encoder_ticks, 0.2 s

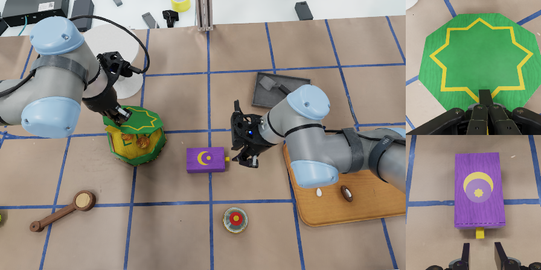R joints 96 -79 125 -139 -65 -84, 442 -83 68, -1 42 -91, 100 1 -1, 29. L joints -90 -96 -107 -66 90 26, 508 239 176, 0 0 -100, -45 -89 0, 0. Camera 180 -19 796, 41 4 -91, -2 -100 -5
3138,1152,3465,467,1306,1097,29,1021,953,832,1294,3075,2347,0

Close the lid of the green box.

3138,1150,3466,468,1305,1095,30,1046,955,697,1428,3074,2371,0
